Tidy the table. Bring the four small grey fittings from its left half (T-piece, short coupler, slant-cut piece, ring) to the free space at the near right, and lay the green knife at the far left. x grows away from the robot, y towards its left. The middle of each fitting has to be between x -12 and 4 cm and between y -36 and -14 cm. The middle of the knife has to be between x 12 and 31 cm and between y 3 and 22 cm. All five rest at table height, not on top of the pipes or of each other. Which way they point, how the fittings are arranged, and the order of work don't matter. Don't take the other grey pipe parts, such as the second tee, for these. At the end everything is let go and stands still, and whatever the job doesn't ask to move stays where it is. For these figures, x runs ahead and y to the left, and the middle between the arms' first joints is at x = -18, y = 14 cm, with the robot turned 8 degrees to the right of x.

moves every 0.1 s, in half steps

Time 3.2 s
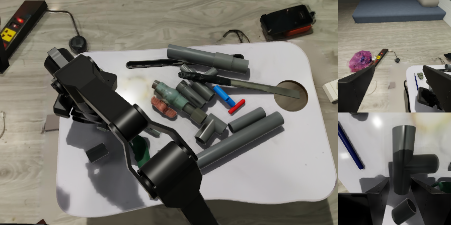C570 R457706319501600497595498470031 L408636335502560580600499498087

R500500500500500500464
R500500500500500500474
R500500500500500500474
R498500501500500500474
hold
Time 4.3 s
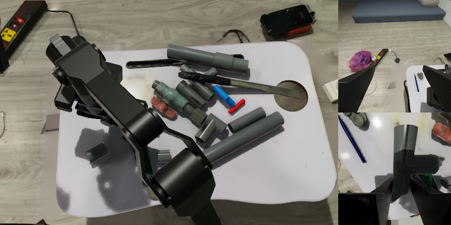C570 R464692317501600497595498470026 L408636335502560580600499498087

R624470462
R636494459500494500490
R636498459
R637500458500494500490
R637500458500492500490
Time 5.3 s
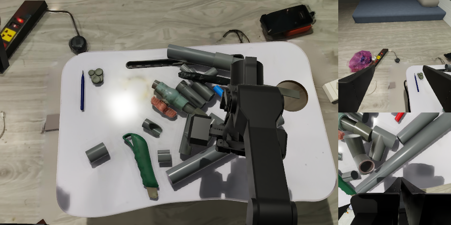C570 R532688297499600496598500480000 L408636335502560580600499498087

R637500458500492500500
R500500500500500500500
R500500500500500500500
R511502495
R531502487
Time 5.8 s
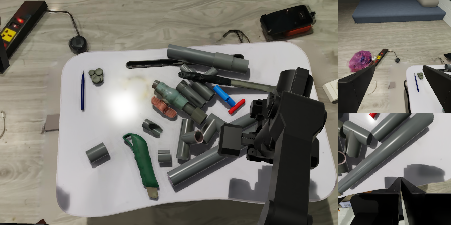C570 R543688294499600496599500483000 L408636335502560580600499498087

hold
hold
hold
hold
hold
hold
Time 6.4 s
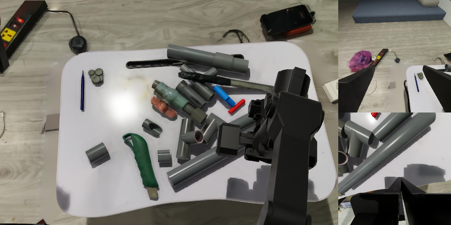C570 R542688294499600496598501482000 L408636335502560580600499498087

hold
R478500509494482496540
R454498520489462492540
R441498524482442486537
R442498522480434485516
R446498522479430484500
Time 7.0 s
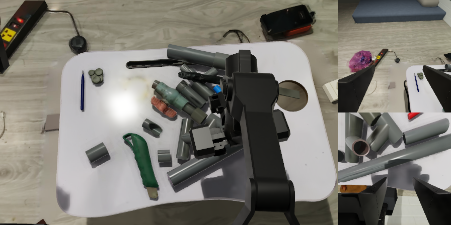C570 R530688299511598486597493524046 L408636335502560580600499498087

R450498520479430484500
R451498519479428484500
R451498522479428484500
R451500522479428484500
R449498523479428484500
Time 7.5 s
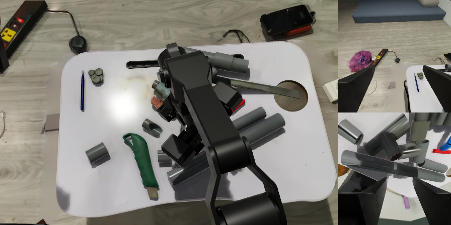C570 R516689304535592482562491578046 L408636335502560580600499498087

R445498524479428484500
R440498527479430484500
R445500524483444488500
R451498522487458491500
R473500513493478495500
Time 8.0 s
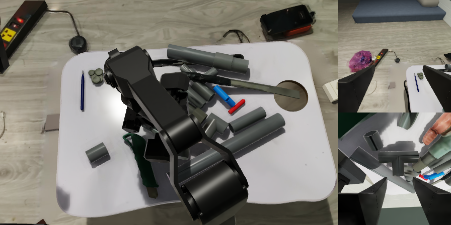C570 R503689309551586490518501598046 L408636335502560580600499498087

R491500504499492498500
hold
hold
hold
hold
R512516497500502500500
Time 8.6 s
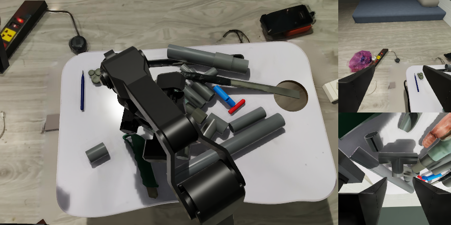C570 R503689309552585491517501599046 L408636335502560580600499498087

R523532493
R528540493
R524538495
R519534498
R514528497
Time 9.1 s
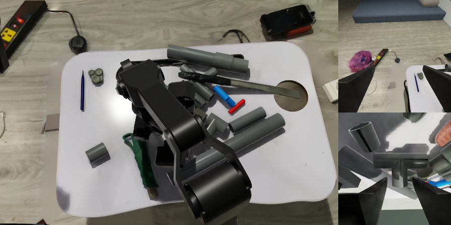C570 R508698308551585490517501598046 L408636335502560580600499498087

R511520499
R508514498
R504508500500502500460
R502504499500502500460
R500500500500500500468
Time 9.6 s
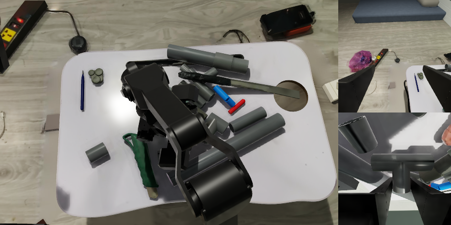C570 R510700307551585490518501598027 L408636335502560580600499498087

R500500500500500500474
R500500500500500500474
R500502500500500500474
R500480500
R500460500
R525436497503502505490
R551426491503502510490
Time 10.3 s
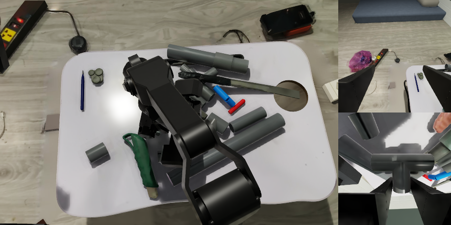C570 R513691307549586490519500598026 L408636335502560580600499498087

R592450484505506524490
R617480479509508536490
R631500477513512545490
R628504476515512548490
R628506476515512553490
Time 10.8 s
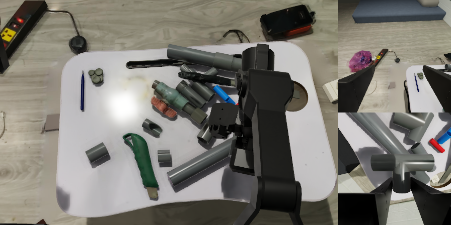C570 R543687301516599495529501596026 L408636335502560580600499498087

R627508478515512555490
R624506480516512550490
R619508480515510544490
R603520483511508537490
R593532486508506530490
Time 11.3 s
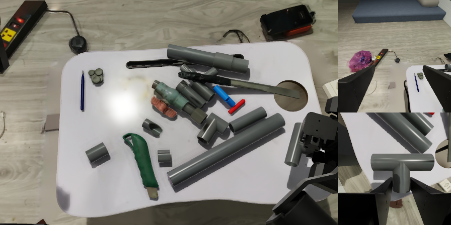C570 R574690296476597506537503593026 L408636335502560580600499498087

R562548490505504520490
R541558493504502509490
R514556497
R506550499
R500536500
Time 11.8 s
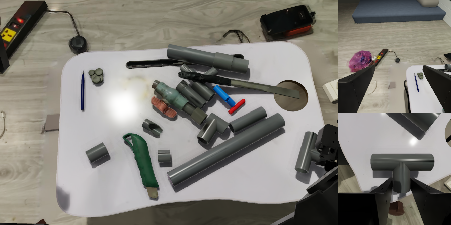C570 R581703295470595508539504592026 L408636335502560580600499498087

R500524500
R500510500
R500504500
hold
hold
R500500500501500502520
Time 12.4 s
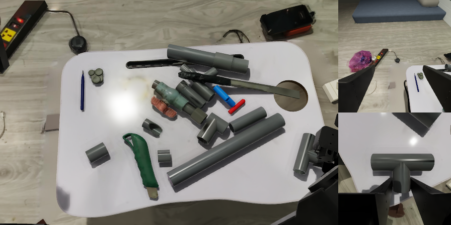C570 R581705295470595509539504592027 L408636335502560580600499498087

R500500500501500502520
R500498500500500500519
hold
R498470501
R497446499
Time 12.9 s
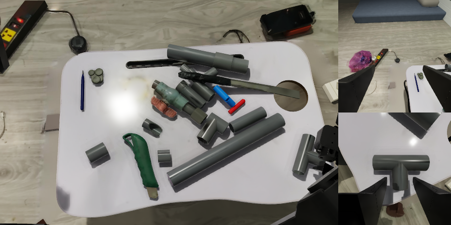C570 R581702295469595509538504592046 L408636335502560580600499498087

R470424501499496498500
R441418502500494496500
R403444502498488492500
R381474502497486490500
R368494504496482487500
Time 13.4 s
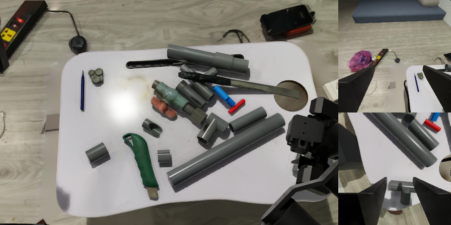C570 R560688296475597505530503595046 L408636335502560580600499498087

R368498504497482486500
R369500501499480485500
R369502501497478484500
R370502503497478484500
R370500503497480484500
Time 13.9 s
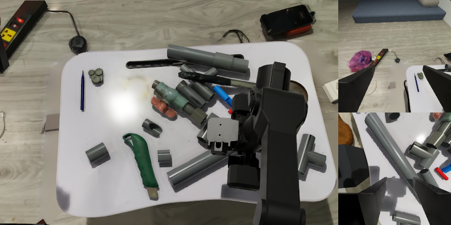C570 R527688297489599499512502599046 L408636335502560580600499498087

R370504503497482486500
R372510502497482486500
R379516503498484487500
R386520504499486489500
R415520503499492494500
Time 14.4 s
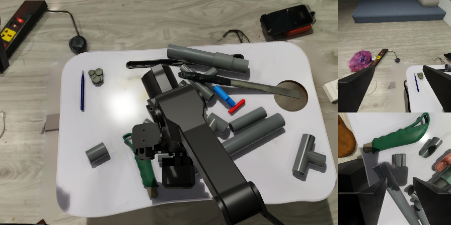C570 R497691297501600497498503600046 L408636335502560580600499498087

R436518502500496496500
R470510501
R489502501
hold
hold
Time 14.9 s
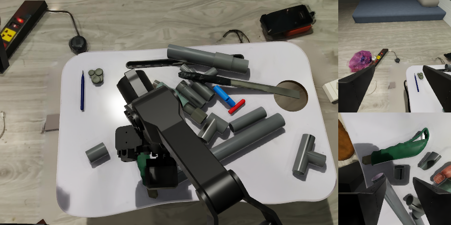C570 R491693297503600498497502600046 L408636335502560580600499498087

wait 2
R498524505497490499500
R498546510497482499500
R501554506499488498500
R501550502
R500538500
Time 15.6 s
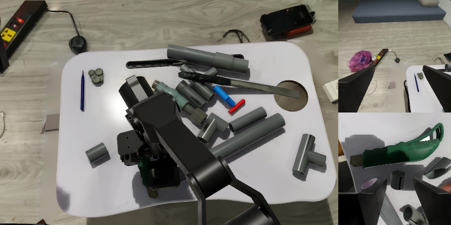C570 R491703299504600497489503599046 L408636335502560580600499498087

R500526500
R501514497500500500460
R501506493500500500460
R500500496500500500468
R501500497500500500476
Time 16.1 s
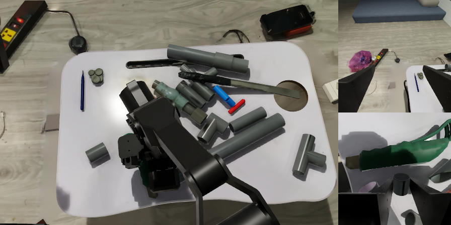C570 R491706298504600497489503599024 L408636335502560580600499498087

R502502499500500500476
R502500499500500500476
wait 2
R500480500
R500462500
R516432501500504500490
R536414500500506500490
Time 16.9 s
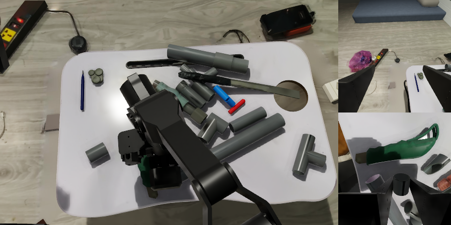C570 R493697298504600497491503600024 L408636335502560580600499498087

R579430502500514500490
R613458499500522500490
R631482499500528500490
R631494499500530500490
R632500498500532500490
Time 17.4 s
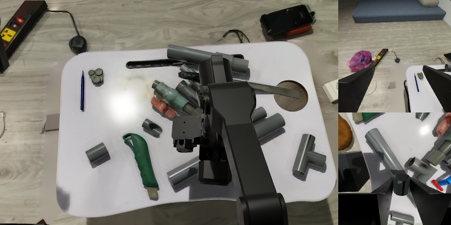C570 R521688298502600496512504599024 L408636335502560580600499498087

R632500498500534500490
R628502498500530500490
R623502501500528500490
R607516501500522500490
R594530501500518500490
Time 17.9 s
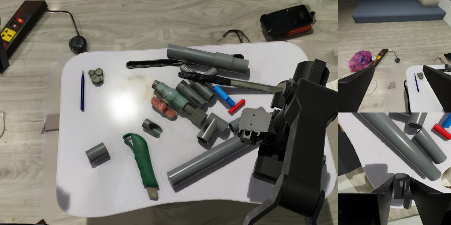C570 R551691298501600495536504593024 L408636335502560580600499498087

R563550501502510499490
R538558500502506499490
R513556500
R506548499
R500534500
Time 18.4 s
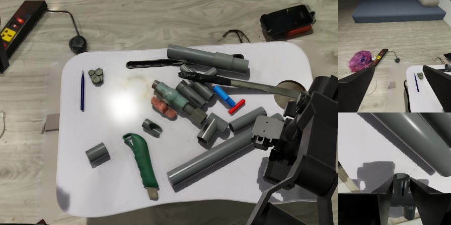C570 R558703298501600496540503592024 L408636335502560580600499498087

R497524499
R500512500
R500504500
hold
hold
R500498500500500500520
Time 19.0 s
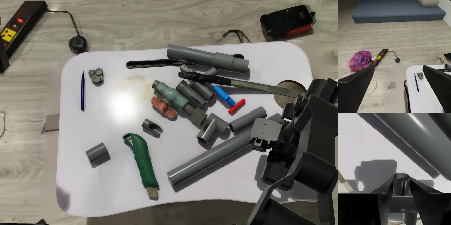C570 R558706298501600496540503592024 L408636335502560580600499498087

R500498500500500500520
R500498500500500500519
R500496500
R500470500
R500444500
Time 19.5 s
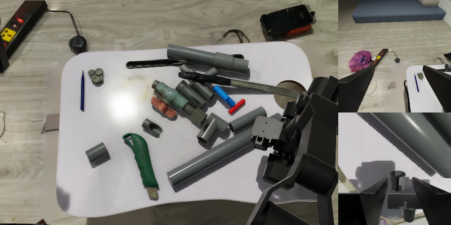C570 R558702299501600496540503592044 L408636335502560580600499498087

R469422500500508500513
R438416497500516500513
R399442493500530500508
R378472492501538502500
R365492492501546502500
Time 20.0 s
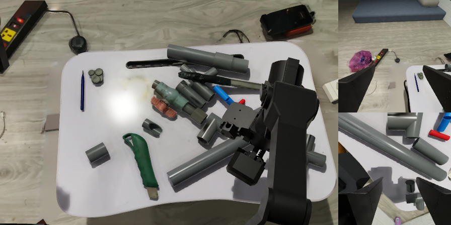C570 R537688298501600496558503581058 L408636335502560580600499498087

R365498492500550500500
R365500492500550500500
R367500491500552500500
R367504491500550500500
R368508493500548500500
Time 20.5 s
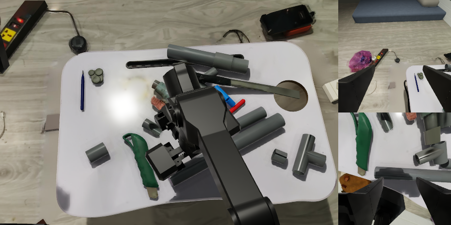C570 R504689296501600496587501549058 L408636335502560580600499498087

R374514492500542500500
R381518493500536500500
R409520495500522500500
R434516497500514500500
R468508498500506500500
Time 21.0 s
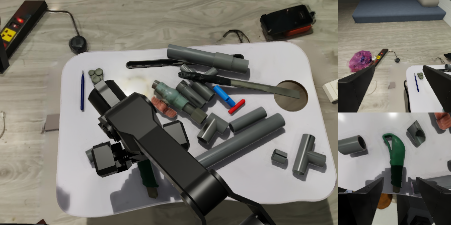C570 R481693294502600496596499528058 L408636335502560580600499498087

R489502501
hold
hold
hold
hold
R498524501
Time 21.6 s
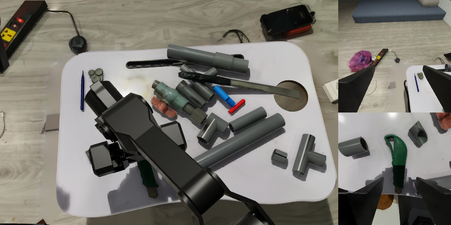C570 R480694295502600496596499527058 L408636335502560580600499498087

R495546503
R496556500
R497552499
R500540500
R500528500
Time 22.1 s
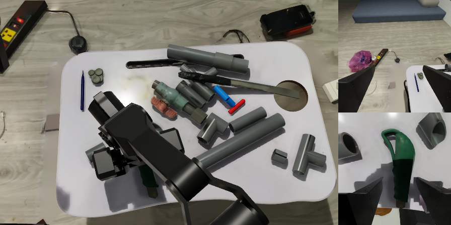C570 R480705295502600496596499528058 L408636335502560580600499498087

R500512500500500500460
R500506500500500500460
R500502500500500500460
R502500499500500500465
R502500499500500500465
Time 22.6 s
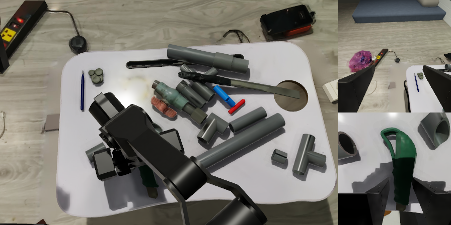C570 R480706295501600497596500528036 L408636335502560580600499498087

R500500500500500500465
hold
R500480500
R500458500
R490430529500506500490
R479416557500514500490
R466438594501530502490
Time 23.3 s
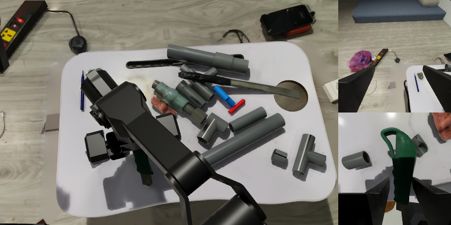C570 R477693303502600496598499521036 L408636335502560580600499498087

R457468614500540500490
R458496616500540500490
R463508607500536500490
R473532578500524500490
R480546559500514500490
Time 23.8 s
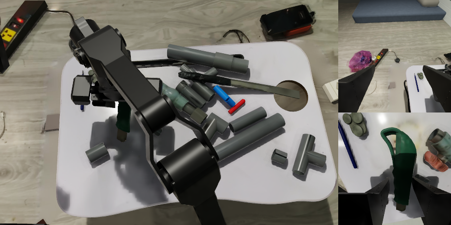C570 R469696327501600495600498492036 L408636335502560580600499498087

R488552530500506500490
R493548512
R499536503
R501526502
R498510501
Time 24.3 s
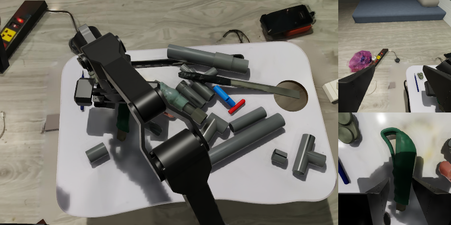C570 R468706330501600495600498491035 L408636335502560580600499498087

hold
hold
hold
R500498500500500500520
R500498500500500500520
R500498500500500500519
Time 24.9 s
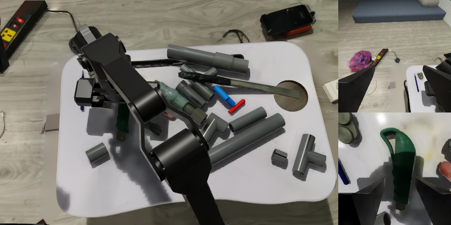C570 R468706330501600495600498491055 L408636335502560580600499498087

R500496500
R498468501
R499440498
R486428471501528502495
R472434442500554500495
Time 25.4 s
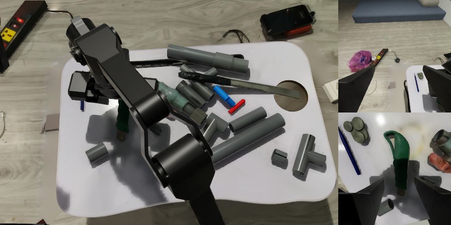C570 R466695327501600496598498480049 L408636335502560580600499498087

R462464427502574499500
R462490425502580499500
R462508423500582500500
R460508422500584500500
R464508431500564500500
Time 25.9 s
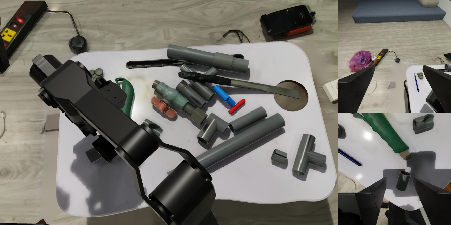C570 R456692307501600498563498422049 L408636335502560580600499498087

R469508440500546500500
R485504469500522500500
R497502488500506500500
hold
hold
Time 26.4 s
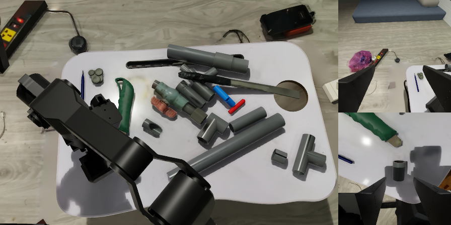C570 R454693301501600498551498414049 L408636335502560580600499498087

hold
hold
R500522500500504500500
R503546501498508501500
R503556501498506501500
R502552499
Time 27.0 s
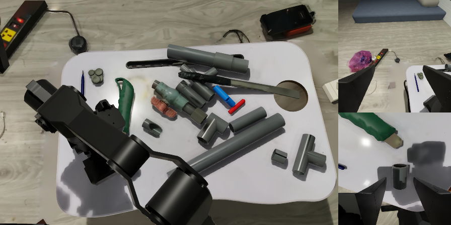C570 R455701302501600498548498412049 L408636335502560580600499498087

R499538498
R499526498
R500514500500500500460
R500506500500500500460
R500502500500500500464
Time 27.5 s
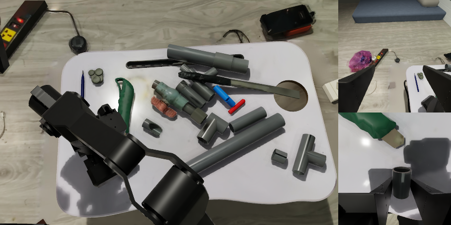C570 R454706301501600498548498413027 L408636335502560580600499498087

R500502500500500500473
R502502499500500500473
R502502499500500500473
hold
hold
R500478500
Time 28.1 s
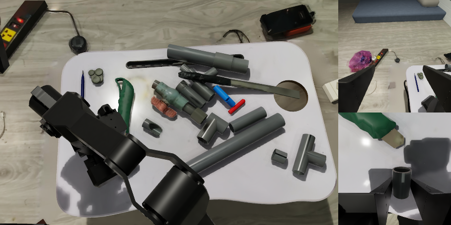C570 R454705301500600499548499413027 L408636335502560580600499498087

R500458500
R523430498500496500490
R544414494500492500490
R585434488503482501490
R620464482503474501490
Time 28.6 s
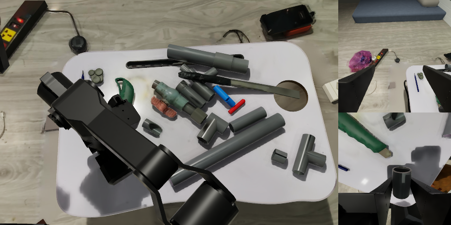C570 R467690299500600498555498417027 L408636335502560580600499498087

R634488479500466500490
R634496479500462500490
R635500477500460500490
R635500477500458500490
R636498478501456502490
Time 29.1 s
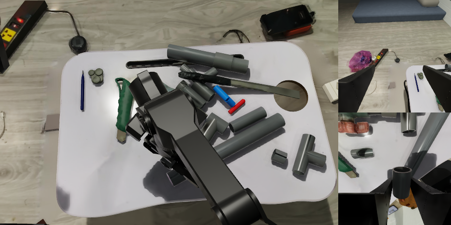C570 R501689294500600496580498440027 L408636335502560580600499498087

R636498478503456501490
R635498477502456499490
R635498477502458499490
R632500478500462500490
R628502480500466500490
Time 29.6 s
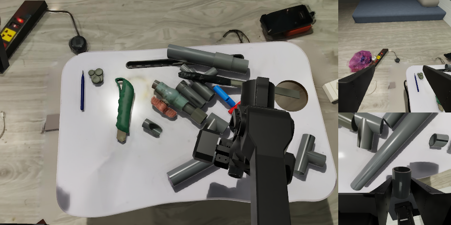C570 R534688288499600496596500471027 L408636335502560580600499498087

R613516481500472500490
R601526484502478499490
R569546491502486499490
R544558494500490500490
R519558498
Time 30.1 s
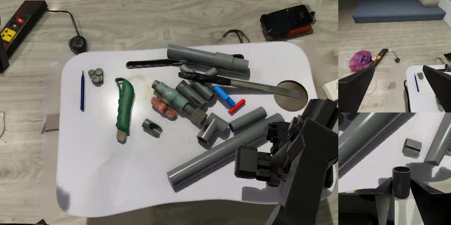C570 R552698285498600496599501485027 L408636335502560580600499498087

R508550498
R500536500
R500524500
R501510502
hold
